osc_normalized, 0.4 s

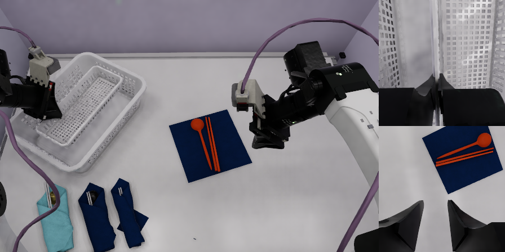R 318 -159 220, 7 63 -77, 99 -14 -2, 35. L 462 352 119, 47 -42 -78, -51 -85 15, 3. Camera 6 0 813, 50 -2 -87, -2 -100 1

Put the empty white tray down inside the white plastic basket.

[0.000, 0.000, 0.000, 0.000, 0.000, 0.000, 0.17, -0.066, -0.014, -0.318, -0.018, 0.060, -0.002, 1.00]
